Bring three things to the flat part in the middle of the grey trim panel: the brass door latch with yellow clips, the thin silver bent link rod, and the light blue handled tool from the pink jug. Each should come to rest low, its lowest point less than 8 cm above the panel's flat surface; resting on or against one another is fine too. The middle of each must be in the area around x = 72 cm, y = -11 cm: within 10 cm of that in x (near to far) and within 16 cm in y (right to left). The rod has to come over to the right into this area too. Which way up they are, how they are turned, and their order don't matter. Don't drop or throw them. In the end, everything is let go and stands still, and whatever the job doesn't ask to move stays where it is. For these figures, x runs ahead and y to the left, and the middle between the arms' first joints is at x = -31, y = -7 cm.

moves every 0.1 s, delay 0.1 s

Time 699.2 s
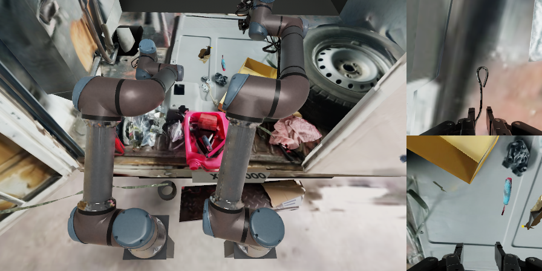C558 R560673515499585553400500498044 L432741489493596528403500475017

L501472501506500501490
L502477500504500501490
L501477500504500501490
L501476500504500501490
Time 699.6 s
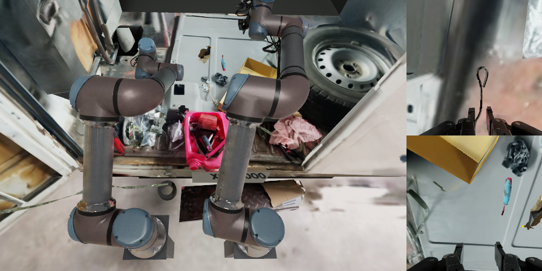C558 R560673515499585553400500498044 L432735490492595532403500475017

L501474500505500501490
L501473500505500502490
L502472500506500502490
L502477500504500501490
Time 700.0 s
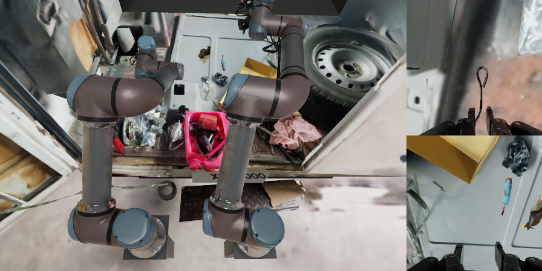C558 R560673515499585553400500498044 L432730490491593535403500475017

L501483500503500501490
L501488500
L501492500
L501494501
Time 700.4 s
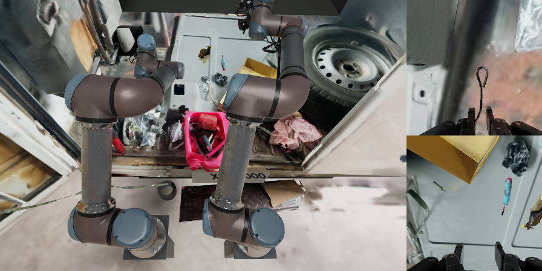C558 R560673515499585553400500498044 L432727489490593537403499475017

L501495501
L501496501
L501497500
L500498500
